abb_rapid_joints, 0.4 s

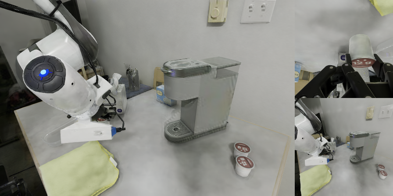R joints 5 10 -6 -145 103 150 -142, 502 36 118, 48 45 -75, -69 73 0, 40. Camera 269 -427 446, 64 61 -46, 66 -75 -6
MoveAbsJ [4.6,9.6,-6.4,-145.1,103.3,149.7,-142.1], vmax, fine, tool0;
g_MoveTo 40.0;

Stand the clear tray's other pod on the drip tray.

MoveAbsJ [2.0,16.0,-9.0,-137.4,109.7,153.2,-139.3], vmax, fine, tool0;
g_MoveTo 0.2;
